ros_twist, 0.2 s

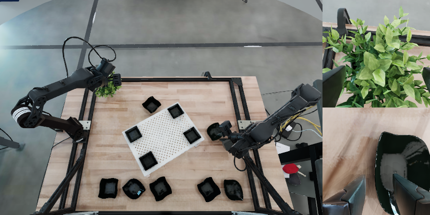R -11 -306 29, 30 44 -85, 75 45 49, 27. L 274 315 147, 57 5 -82, 9 -100 0, 79. Camera -256 12 930, 43 0 -91, 0 -100 -1

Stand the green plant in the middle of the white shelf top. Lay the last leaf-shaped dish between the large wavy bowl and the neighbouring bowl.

right_twist: {linear: {x: 0.002, y: -0.003, z: -0.007}, angular: {x: 0.00, y: 0.00, z: 0.02}}
right_gripper: {position: 0.000}
left_twist: {linear: {x: 0.000, y: 0.000, z: -0.002}, angular: {x: 0.00, y: -0.01, z: 0.03}}
left_gripper: {position: 0.038}
